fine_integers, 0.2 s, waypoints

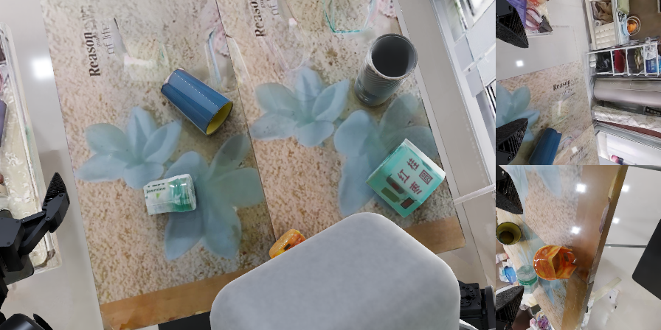R 163 -97 92, 52 54 -66, -52 82 26, 92. L 379 322 227, 78 -25 -57, -29 -96 2, 92. Camera 152 44 1103, 17 -4 -98, -24 -97 0
16258,-9719,9151,-5237,23027,5871,9236,37935,32217,22734,26261,-3798,13752,9240

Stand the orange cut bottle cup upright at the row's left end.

14771,-7437,7703,-5167,23536,6350,9240,37935,32217,22734,26261,-3798,13752,9240
